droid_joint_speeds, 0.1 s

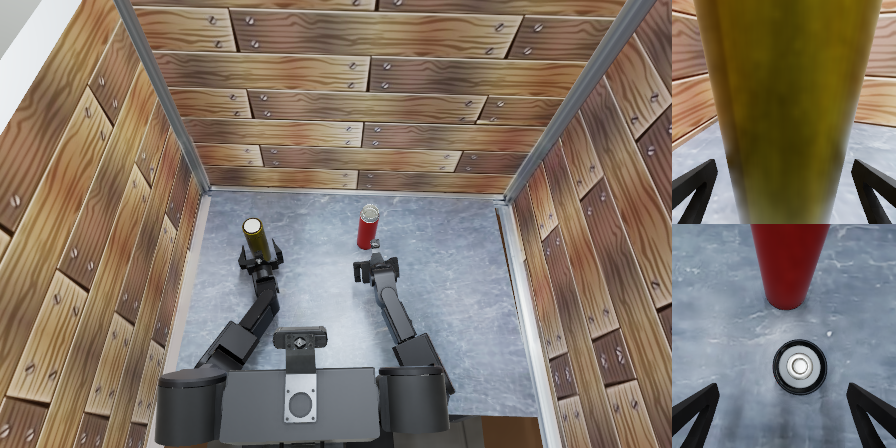R joints -12 18 21 -93 -18 -14 60, 474 -206 97, 62 5 -78, 10 -99 2, 99. L joints 20 -8 -35 61 31 39 21, 561 187 95, 97 23 1, 23 -97 0, 100. Camera -93 -45 1311, 52 -3 -86, -3 -100 1

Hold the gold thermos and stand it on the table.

[-0.21, -0.12, 0.09, -0.10, 0.05, -0.06, 0.40, 0.00, 0.07, 0.02, 0.02, -0.11, 0.01, -0.03, 0.01, 0.00]
